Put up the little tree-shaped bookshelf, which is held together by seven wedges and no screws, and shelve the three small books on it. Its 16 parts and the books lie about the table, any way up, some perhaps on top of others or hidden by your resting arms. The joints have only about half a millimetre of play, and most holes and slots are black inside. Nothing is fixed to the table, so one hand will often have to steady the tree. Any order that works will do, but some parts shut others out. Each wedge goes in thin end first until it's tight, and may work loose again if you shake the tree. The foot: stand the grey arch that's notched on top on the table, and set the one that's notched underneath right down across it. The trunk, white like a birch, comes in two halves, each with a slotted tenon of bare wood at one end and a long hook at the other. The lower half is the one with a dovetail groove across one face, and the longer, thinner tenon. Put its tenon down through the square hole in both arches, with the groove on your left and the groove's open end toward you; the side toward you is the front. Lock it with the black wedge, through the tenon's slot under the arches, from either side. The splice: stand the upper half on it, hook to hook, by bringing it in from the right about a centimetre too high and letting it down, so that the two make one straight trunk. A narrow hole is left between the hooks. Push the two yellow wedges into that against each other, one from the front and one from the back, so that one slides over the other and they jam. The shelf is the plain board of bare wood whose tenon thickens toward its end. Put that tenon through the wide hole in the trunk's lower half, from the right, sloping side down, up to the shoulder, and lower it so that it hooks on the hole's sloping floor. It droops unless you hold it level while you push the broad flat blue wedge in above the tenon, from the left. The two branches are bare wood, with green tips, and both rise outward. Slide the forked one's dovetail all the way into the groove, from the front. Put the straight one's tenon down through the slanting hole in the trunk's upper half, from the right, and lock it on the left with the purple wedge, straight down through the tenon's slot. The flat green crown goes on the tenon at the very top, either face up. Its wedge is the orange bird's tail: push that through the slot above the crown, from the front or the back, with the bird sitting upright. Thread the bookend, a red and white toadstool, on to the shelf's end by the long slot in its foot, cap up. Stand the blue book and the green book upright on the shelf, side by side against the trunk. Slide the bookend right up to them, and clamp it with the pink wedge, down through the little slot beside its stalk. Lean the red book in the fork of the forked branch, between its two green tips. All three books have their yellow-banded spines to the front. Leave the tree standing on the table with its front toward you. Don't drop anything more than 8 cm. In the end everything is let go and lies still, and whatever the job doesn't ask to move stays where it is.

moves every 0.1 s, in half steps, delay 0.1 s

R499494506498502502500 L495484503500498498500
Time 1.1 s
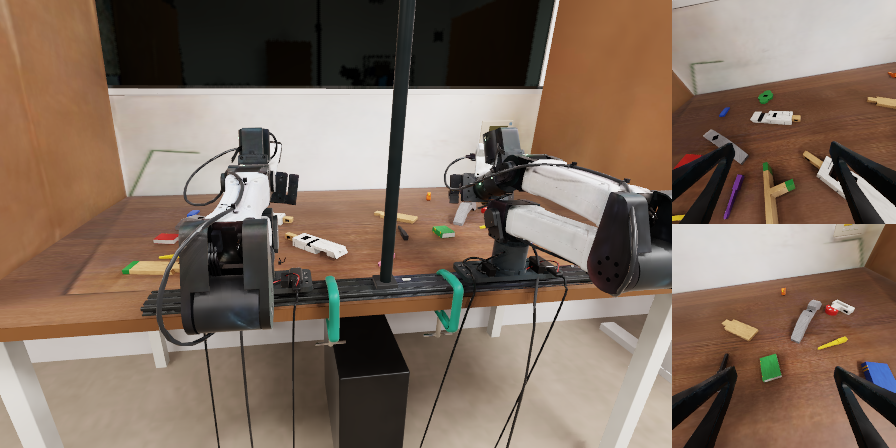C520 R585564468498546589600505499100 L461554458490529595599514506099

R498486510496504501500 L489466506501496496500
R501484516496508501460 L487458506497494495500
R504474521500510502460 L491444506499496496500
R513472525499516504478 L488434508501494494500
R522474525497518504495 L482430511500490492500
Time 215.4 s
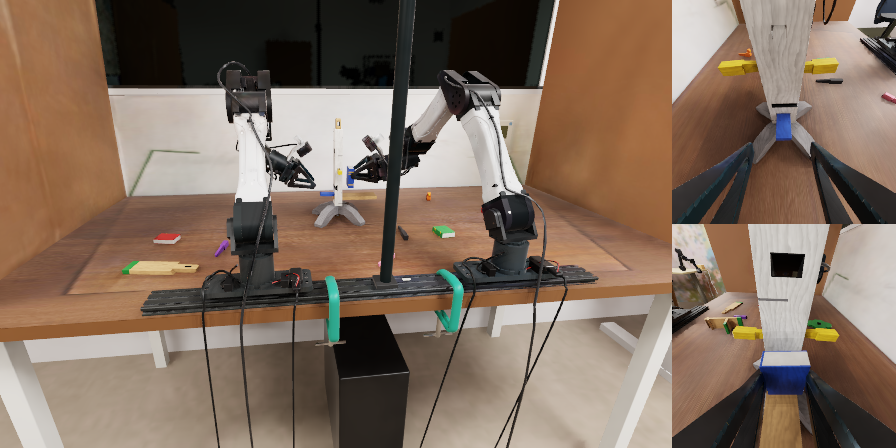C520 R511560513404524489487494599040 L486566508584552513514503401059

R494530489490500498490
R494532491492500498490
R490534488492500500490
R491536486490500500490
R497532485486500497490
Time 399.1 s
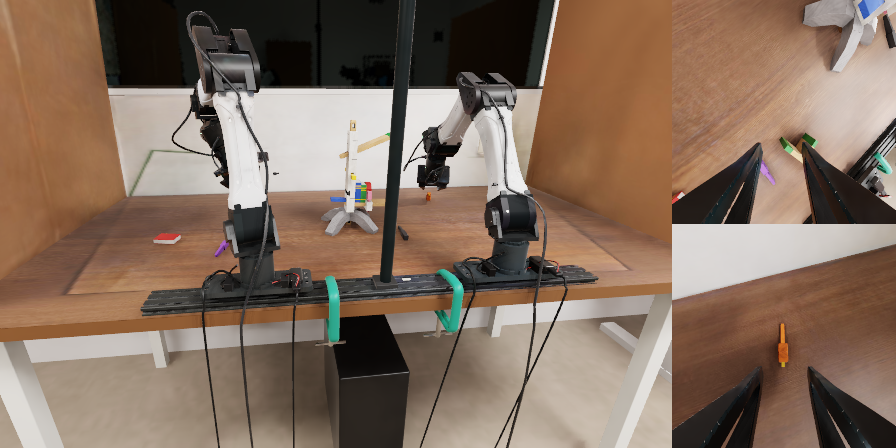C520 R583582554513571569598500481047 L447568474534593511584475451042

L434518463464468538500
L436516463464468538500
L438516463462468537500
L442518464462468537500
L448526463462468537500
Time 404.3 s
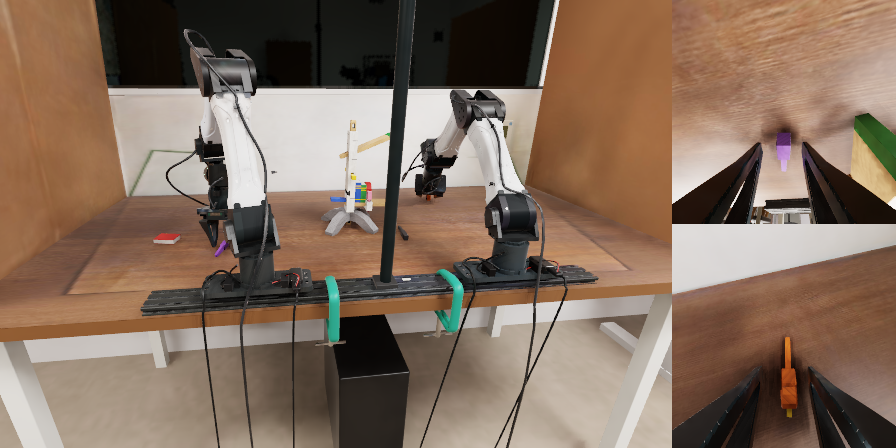C520 R584592563512569571599500484047 L430595455495598481599503491042

hold
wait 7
R500500500500500500460 L500498500500500502460
R500500500500500500460 L500498500500500502460
R500500500500500500484 L500498500500500502485
R500500500500500500494 L500498502500500502490
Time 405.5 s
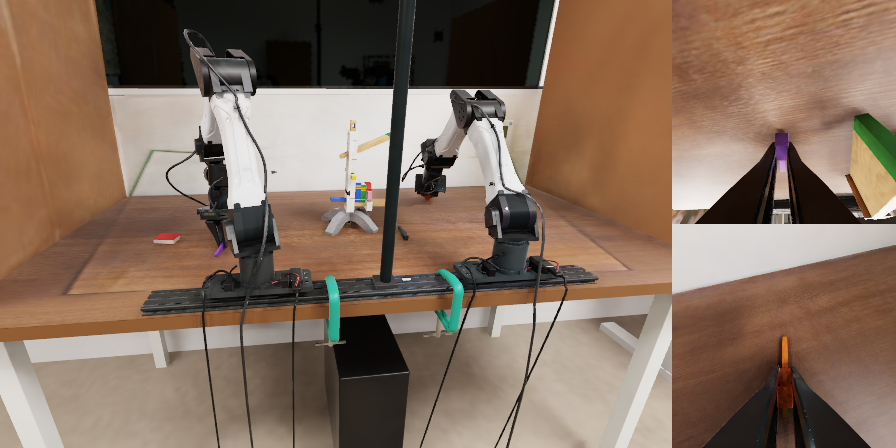C520 R584592563512569571599500484013 L430595455495598481600503491011

R498500500500500500494 L500498502500500502490
R498500500500500500494 L500498502500500502490
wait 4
R500468500 L496464511506500503490
R500436498502500500490 L492430521509500504490
R501424474500498500490 L490414529518506500490
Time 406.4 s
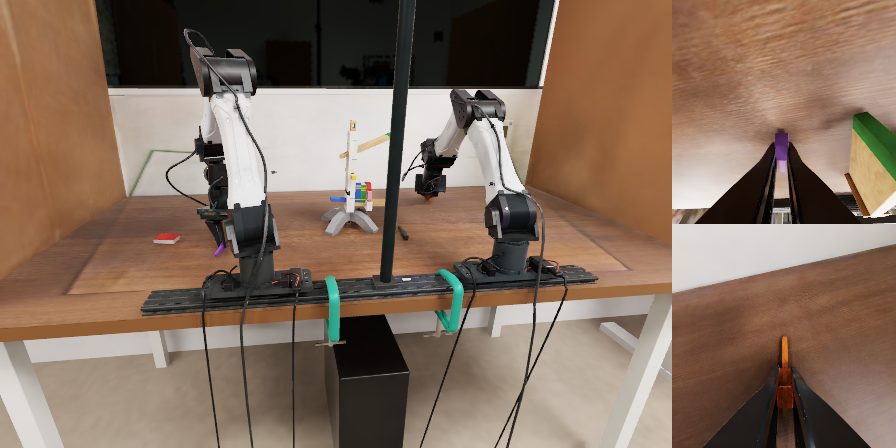C520 R584592562512570570599499484013 L430593454495598481600503491011

R501414455500496500490 L489416535525512495490
R489408443504494501490 L503434527525518487490
R475412438506492499490 L512448525524522482490
R466422432506490499490 L519454530524524480490
R467444449504490499490 L517464528520520483490
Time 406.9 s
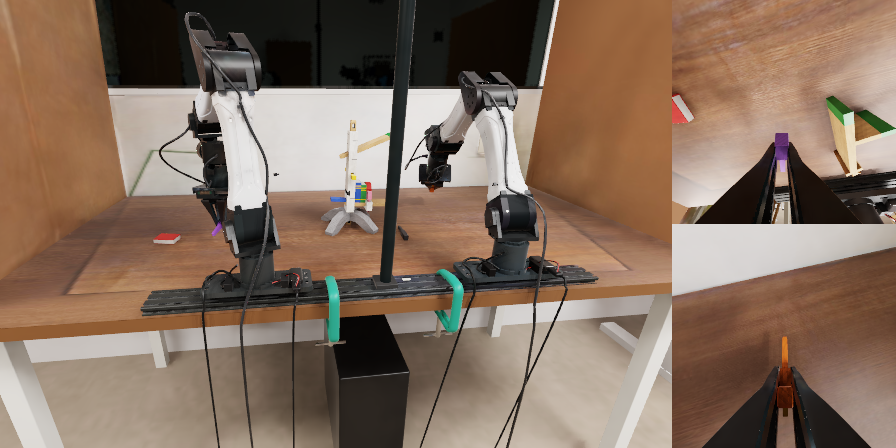C520 R584581553511572568599499485013 L430580458498600492599501486011

R466446446504492499490 L521460529522520482490
R469444437504494499490 L527456530524522480490
R474438426 L530448534528524481490
R471430427506496499490 L530452536526522483490
R470432425506496499490 L528458532521520484490
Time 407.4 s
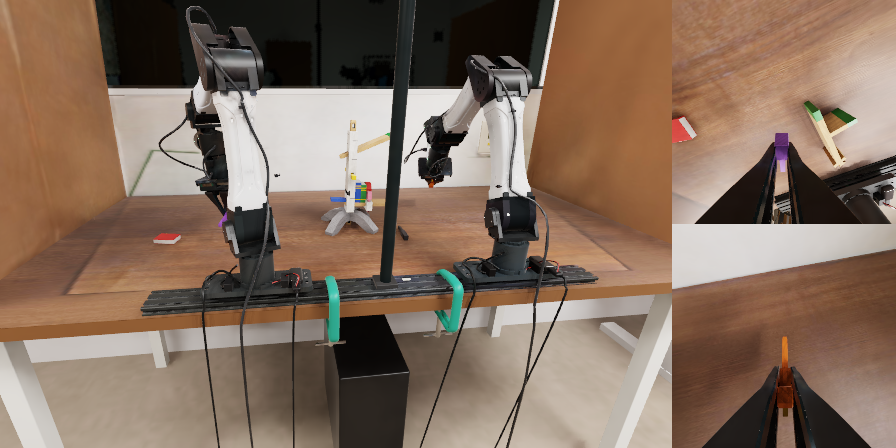C520 R579573540508573568599498490013 L435575461508600502597493475011

R470440425 L529464528519520485490
R468442424504498499490 L531464528519520485490
R470442425506498499490 L531460530521520488490
R472444433506498501490 L531462530521520488490
R472444433506500501490 L541456532523522484490
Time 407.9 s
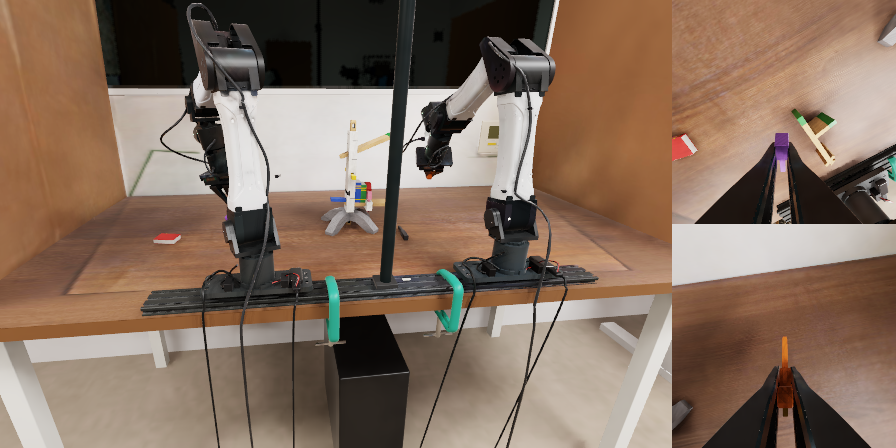C520 R573563526505573568600498494013 L439571464516598508594487467011

R469446431506500501490 L547454532525524478490
R468450433506500501490 L548452534525524478490
R468448435506500501490 L552450537527526477490
R468450435506500499490 L556446537529526475490
R468452435506500501490 L554446535529526475490
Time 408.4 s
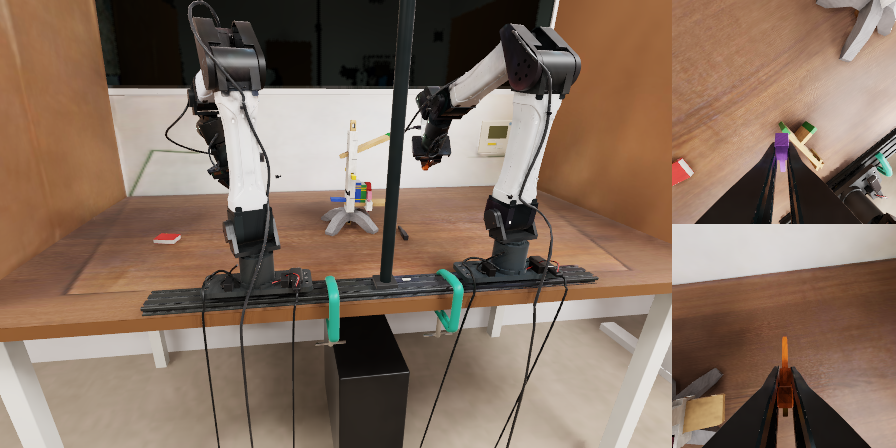C520 R566553513502573569600499498013 L446565468528595515588481456011

R468452435506502501490 L556446535529526475490
R468454433506502501490 L556444537529526475490
R466454432506502501490 L558444536530524473490
R466448434508502502490 L558440538530524473490
R463444438510502502490 L562438537530526473490
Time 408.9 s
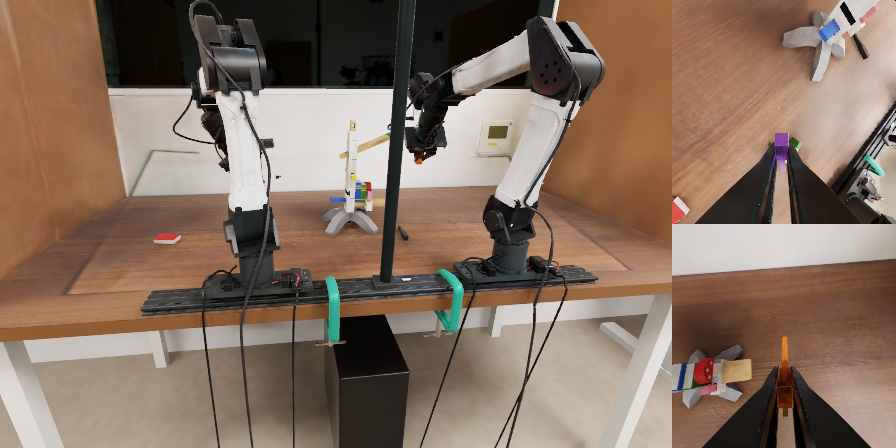C520 R557546498500574567600498503013 L455558472543588522579476444011

R462436446511504504490 L562436539532526474490
R459426449513504507490 L562436537532526474490
R459424451515504509490 L563436535530524473490
R459426451515504509490 L563436535530524473490
R457428451515506509490 L565438535530524473490
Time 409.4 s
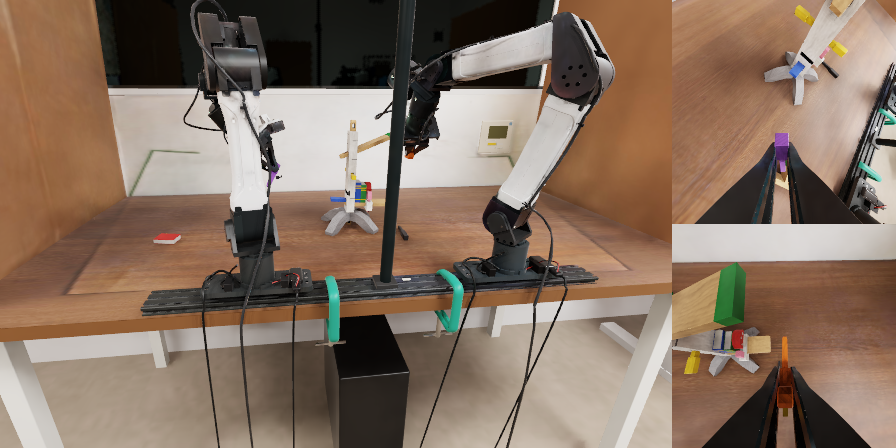C520 R547539484498576565600496509013 L464549478556578528568476431011

R454428452515506509490 L565438533528526471490
R453430456512506511490 L563438533526526470490
R450436462511506508490 L563440533528524471490
R446440463511504508490 L565438533528524471490
R444442463511504508490 L566438529528524471490
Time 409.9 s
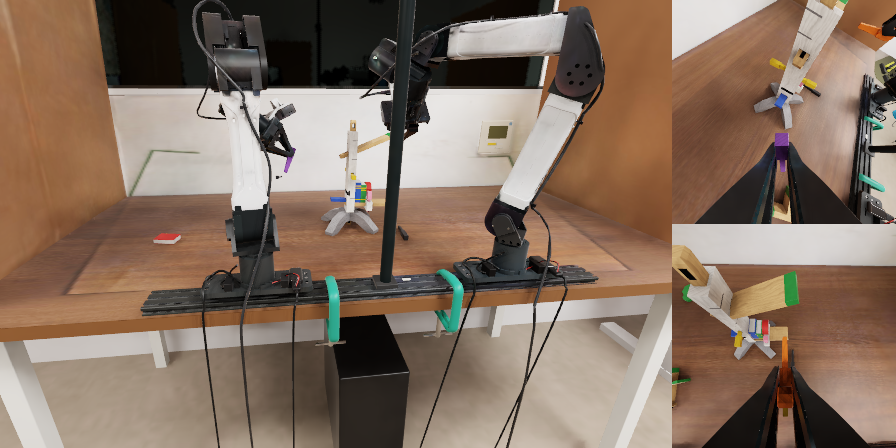C520 R536529473495575566599496513013 L475539483569566529555478420011

R438440476511502508490 L565436533530524471490
R431440489508502510490 L567436533530526469490
R436448496509500508490 L561438530528524471490
R462464497509502508490 L565434531530526469490
R486474499509502506490 L571430532533526468490
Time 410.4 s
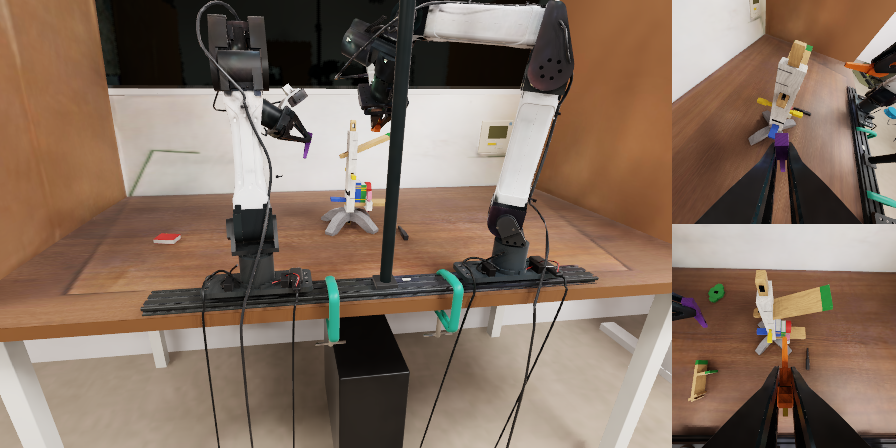C520 R523521468491575566599498516013 L486530487581552528542483411011

R500480502507504503490 L561440524528522473490
R500480502507502503490 L563444520524524470490
R500482502507502503490 L561446522525524468490
R500484502508502502490 L555454519522522472490
R500486500506502503490 L553462512518522471490
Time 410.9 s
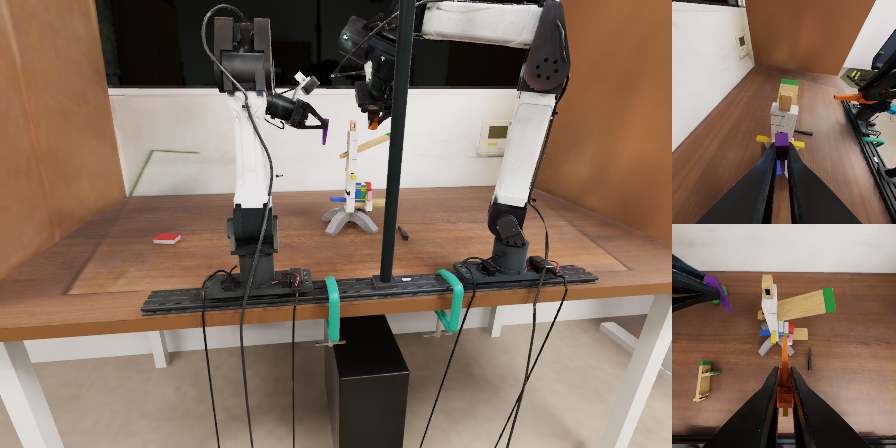C520 R522520468491574567599499515013 L497522493590536524527494404011

R500490500 L549466510518520473490
R502494500 L544474506515520474490
R502496500 L533490500506514479490
L523504498501510484490
L517514495494508487490
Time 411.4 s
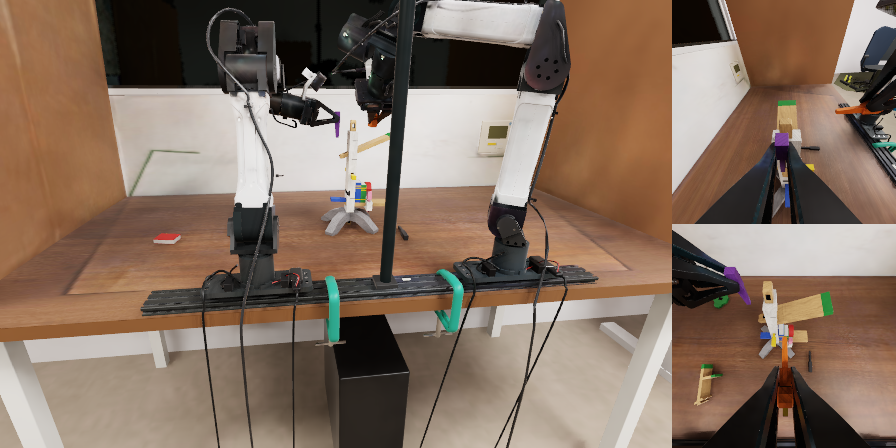C520 R522518468491572569599499514013 L504518495595524519519506402011

L516514493494508489490
L515514495496508491490
L515518495496506491490
L515518497498506491490
L512514492494506491490
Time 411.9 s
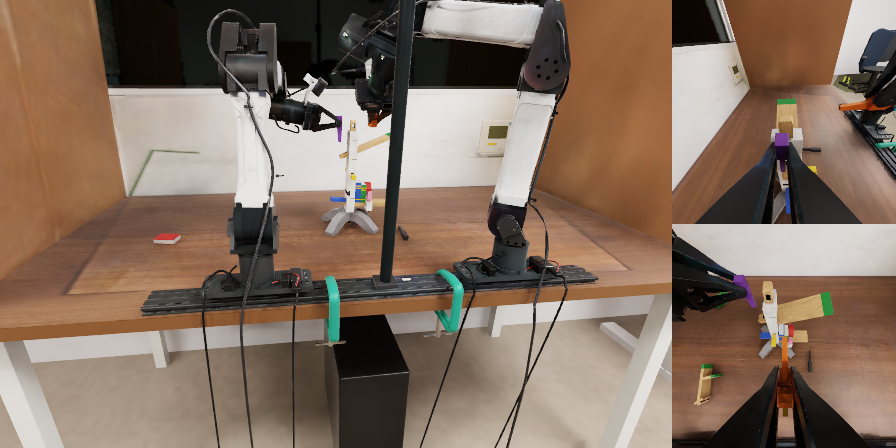C520 R522518468491572569599499514013 L506521496596523519518506402011

L510504492494506491490
L510500492496506491490
L509498494498506491490
L509498494497506493490
L509498494497506493490
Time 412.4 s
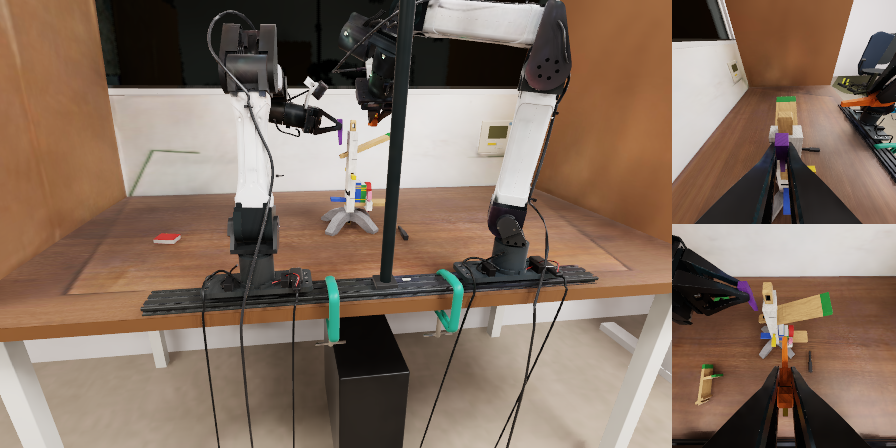C520 R522518468490572569599499514013 L506522495596522518518504402011

L507498493499506494490
L505500497499504496490
hold
hold
hold
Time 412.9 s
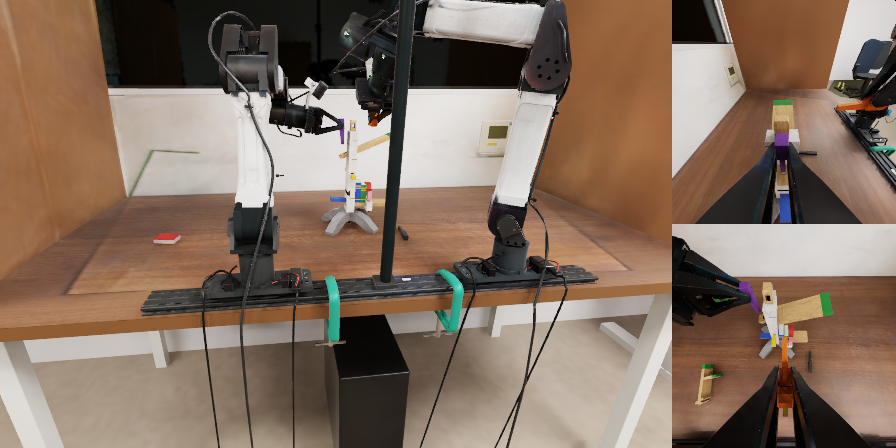C520 R522518468490572569599500514013 L507522494597519516515502401011

hold
hold
L502506502
L506510503
L507514503498500500490
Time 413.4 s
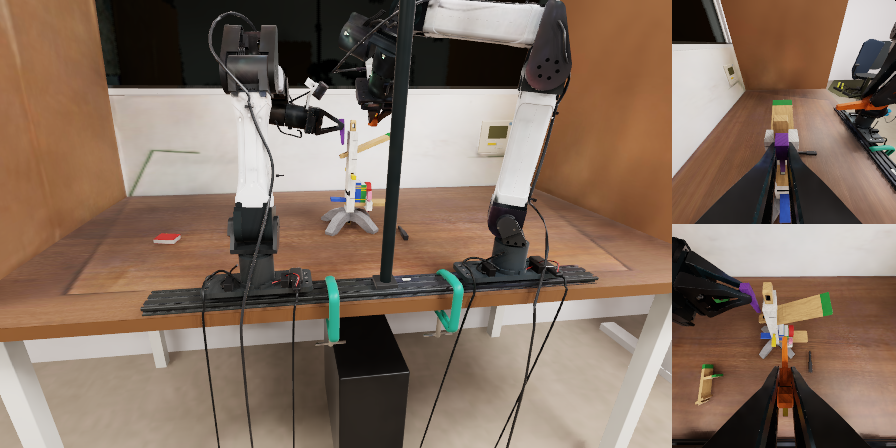C520 R522518468490572569599500514013 L507522494597519515515503401011

L507520503494498501490
L507522503492498500490
L507524503490498500490
L504520503489496502490
L502514502491496502490
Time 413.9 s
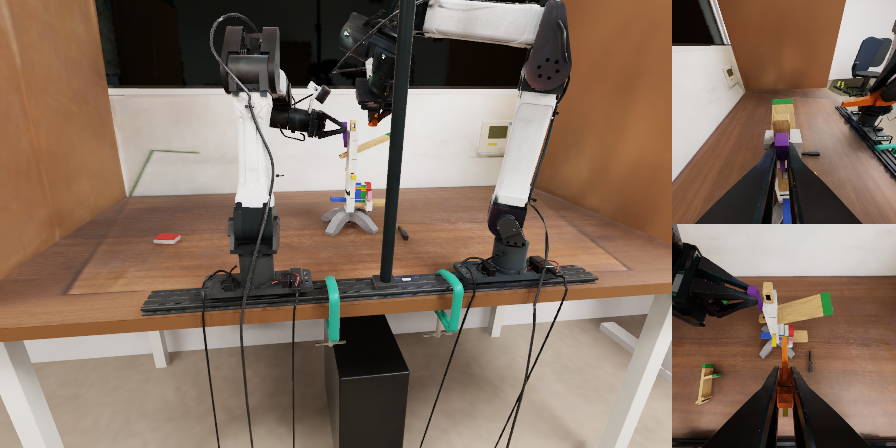C520 R522518468490572569599500514013 L509524495597518515514504401011

L500510502493496503490
L498508502495496503490
L498508502495496503490
L498508502495496503490
L498506502
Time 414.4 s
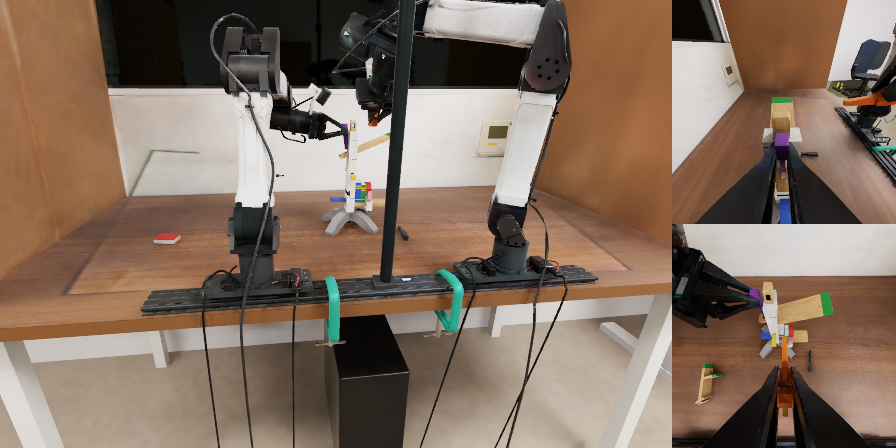C520 R522518468490572568599500514013 L509526495597519514514502401011

hold
hold
hold
L500496500
L500494500
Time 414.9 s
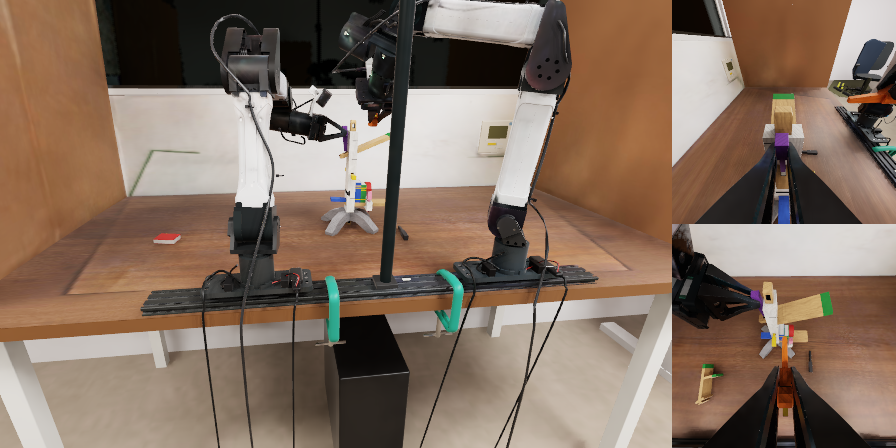C520 R522518468490572568599500514013 L509527495597520515516500401011

L500494498
L500494498
L500494498
L500494498
L500494498
L500496498
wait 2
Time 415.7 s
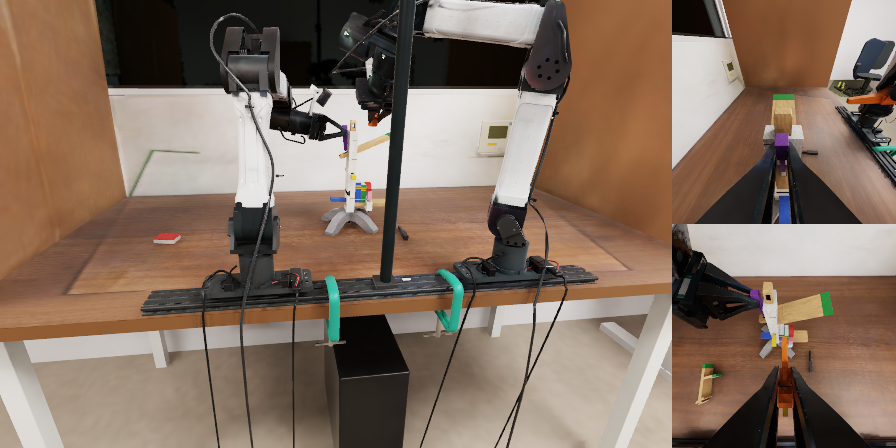C520 R522518468490572568599500514013 L509526495597520516516501401011

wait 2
L500504500
L500508500
L500510498
L500512498
L500512498
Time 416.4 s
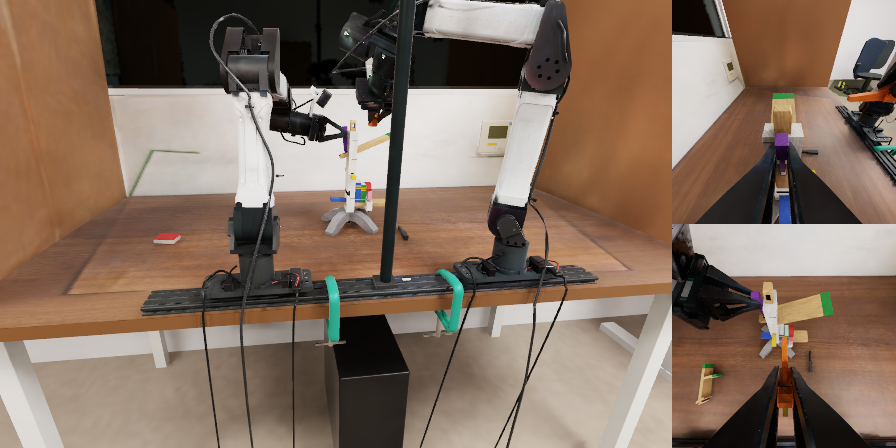C520 R522518468490572568599500514013 L509527495597520516516501401011

L500510498
L500506500
hold
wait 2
L500508500498500500507
L502516500
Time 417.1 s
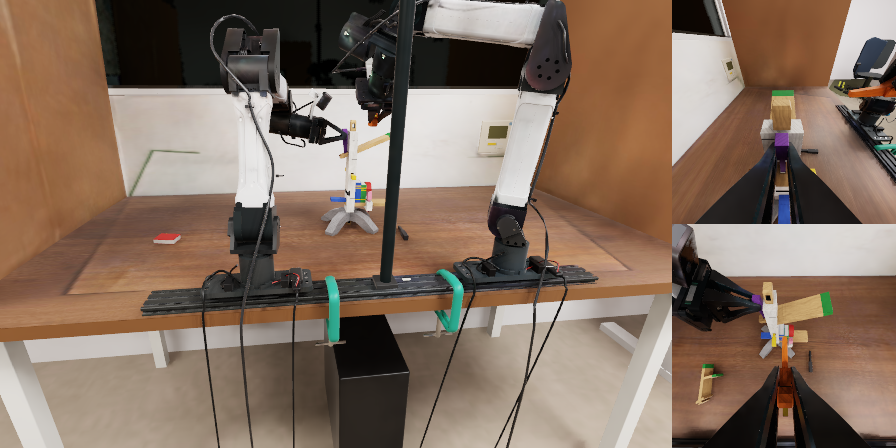C520 R522518468490572568599500514013 L509529495597520516516501401011

L502522500498500502500
L502524500
L502526502497500504500
L504530503497502506500
L504532503
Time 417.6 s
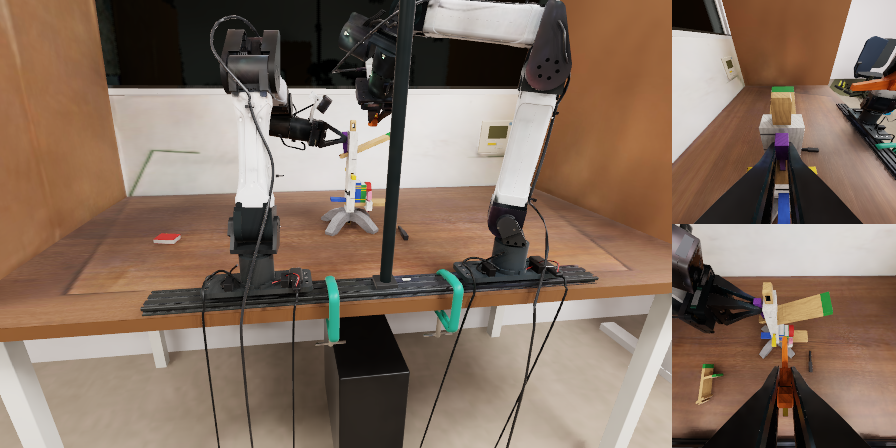C520 R522518468490572568599500514013 L509531495597521516516501401012

L503534505
L500546508494498509500
L498560510488496512500
L496574509482494519500
L494582509479494522500
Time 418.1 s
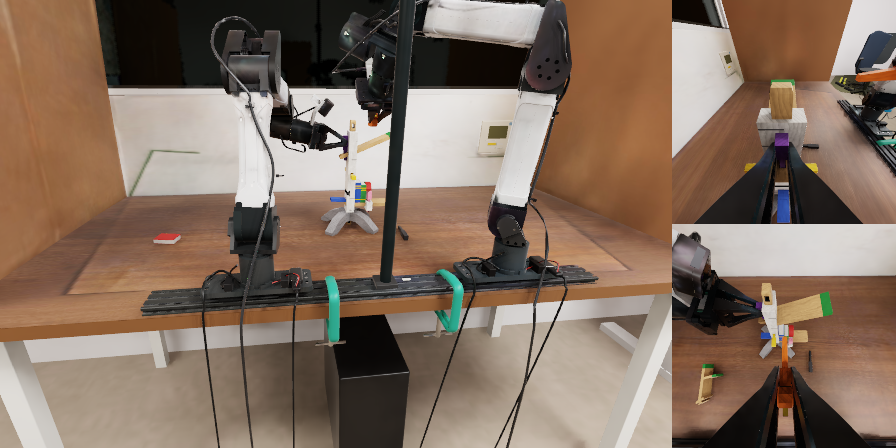C520 R522518468490572568599500514013 L510533495596524516516501401012

L492588511479492526500
L491596513475490532500
L491596515476488520500
L489594516478488506500
L489594512474488509500
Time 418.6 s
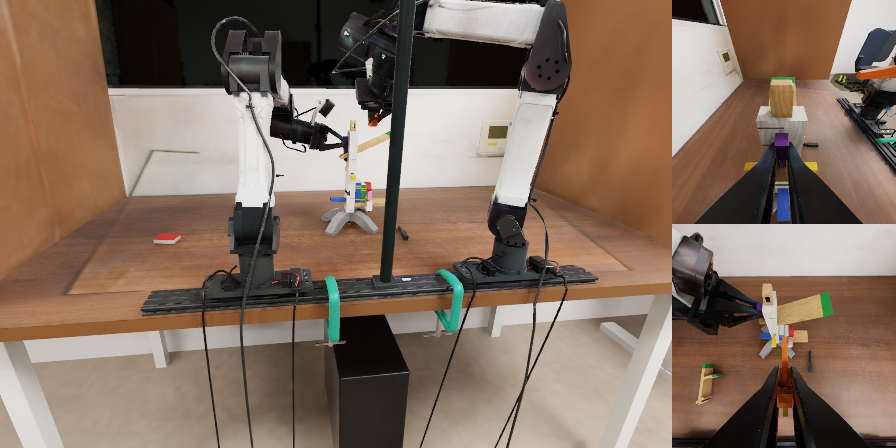C520 R522518468490572568599500514013 L510534495596524516516502401011

L488588508470488517500
L493568505477492516500
L495546505485496513500
L497530506492498509500
L501512506499500504500
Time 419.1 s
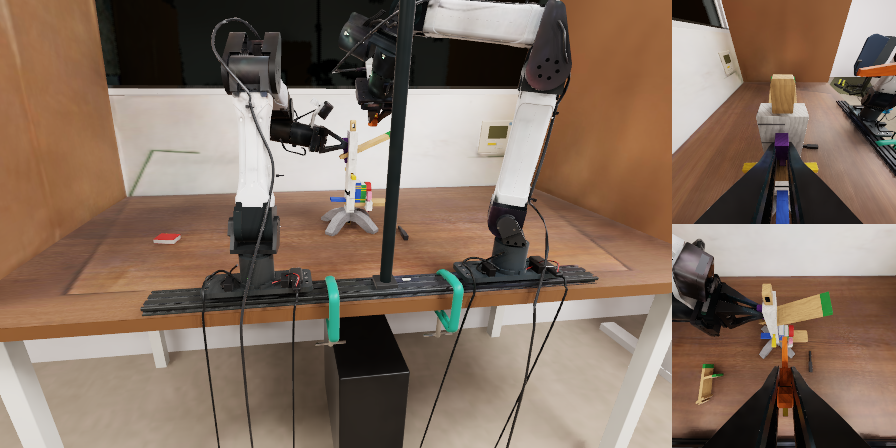C520 R522518468490572568599500514013 L510535494596522515516500401012

L500508508502500502500
L500504508502500502500
L501506506
L501506506
L501506506
L501506506
L501506506
L501506506
L501504506
L501504506
L499504506
L499504506
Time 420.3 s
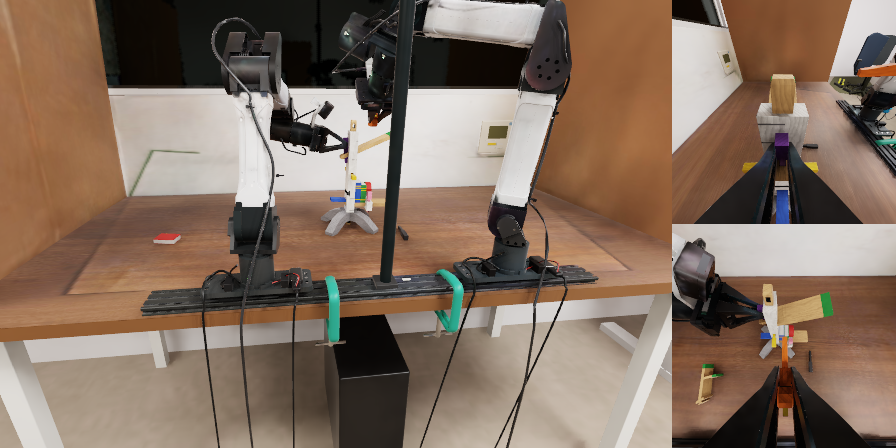C520 R522518468490572568599500514013 L510534494596523515516500401012

L499504504
L499504504
L500504502
L500504502
L500504502
L500504502
L500504502
L500504500
L500504500
L500504500
L500504500
L500504500
L500504500
L500504500
L498504500
L489494504500498500500
L480484510502496498500
L480484510502496498523
L484484507502498498523
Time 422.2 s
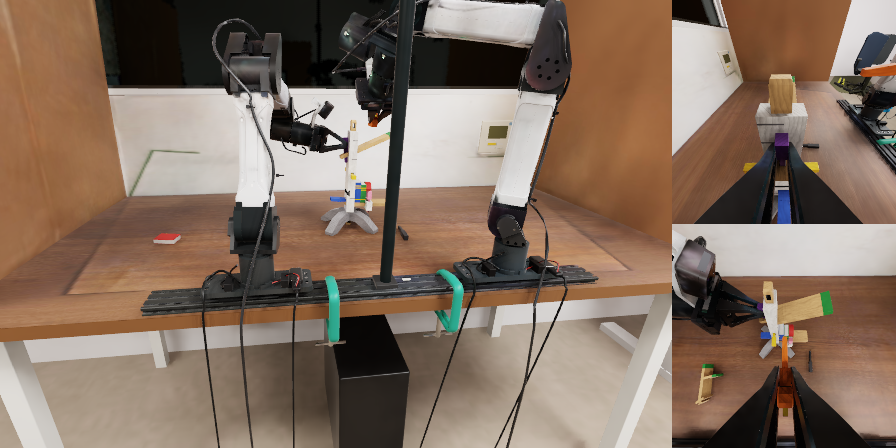C520 R522518468490572568599500514013 L510535495596523515516501401017

L487480504503498496512
L489472502505500495500
L490470500505500493500
L490468500505500493500
L494472499505502493500
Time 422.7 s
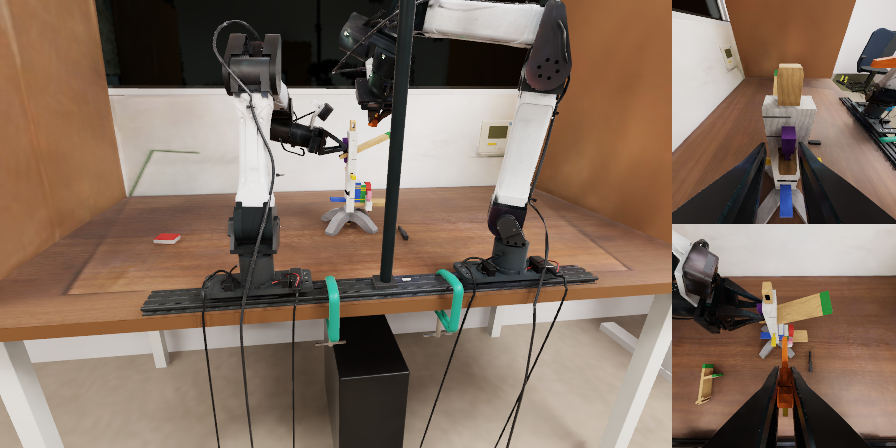C520 R522518468490572568599500514013 L508536497595526517517500402034

L499472496505502493500
L480474490503502494500
L456474487
L432470493512494500540
L424476502522488504540
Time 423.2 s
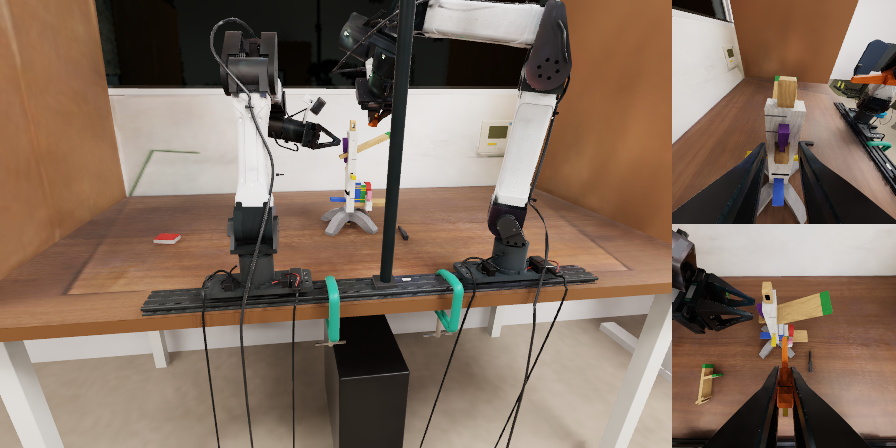C520 R522518468490572568599500514013 L503531495596524517519494402045

L437490500517488507540
L441506501509482508527
L438520504504476509514
L441534501495472507500
L438546502483468505500
